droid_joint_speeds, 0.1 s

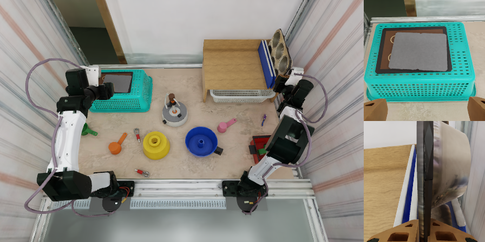R joints -31 99 60 29 -30 1, 479 -497 225, 99 -1 -17, -3 -99 -10, 3. L joints 4 71 75 -41 4 3, 369 322 291, 79 0 -61, 0 -100 0, 62. Camera -168 -28 960, 48 1 -88, 0 -100 -1

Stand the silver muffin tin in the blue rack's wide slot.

[0.04, 0.15, 0.19, -0.04, 0.03, 0.02, 1.00, 0.00, 0.00, 0.00, 0.00, 0.00, 0.00, 0.34]
